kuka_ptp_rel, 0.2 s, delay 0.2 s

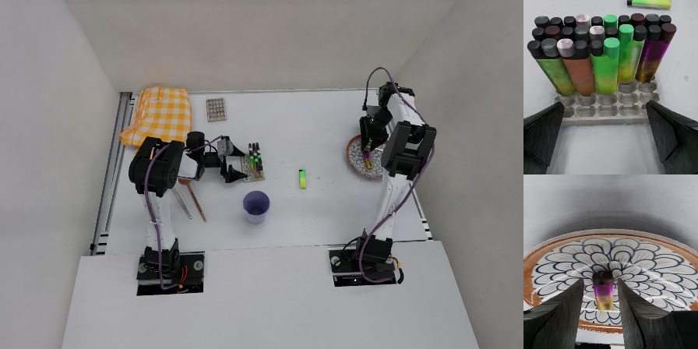R joints -15 135 118 -70 -5 -13, 420 -406 34, 3 8 -100, -3 -100 -8, 33. L joints -12 122 48 45 70 28, 361 74 27, 10 -98 -17, -99 -10 0, 90. Camera -153 38 917, 47 -3 -88, -4 -100 2

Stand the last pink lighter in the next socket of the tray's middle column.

R: PTP_REL {A1 0.06, A2 0.20, A3 0.09, A4 -0.02, A5 0.00, A6 0.07}
R: GRIP(35.7)
L: GRIP(89.6)
